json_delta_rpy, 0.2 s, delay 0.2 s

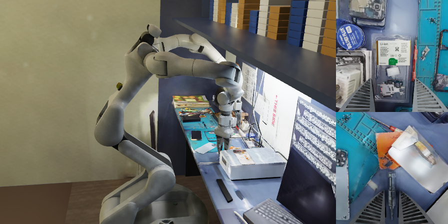R 393 -94 20, -1 0 -100, 64 -77 -1, 26. L 544 222 49, -1 1 -100, -100 -3 1, 84. Base. Camera -120 -1677 867, 12 93 -34, 99 -12 0

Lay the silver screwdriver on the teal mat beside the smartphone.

{"right": {"position": {"x": 0.5, "y": 0.6, "z": -0.1}, "rotation": {"roll": -0.1, "pitch": -0.1, "yaw": 0.0}, "grip": 0.00}}
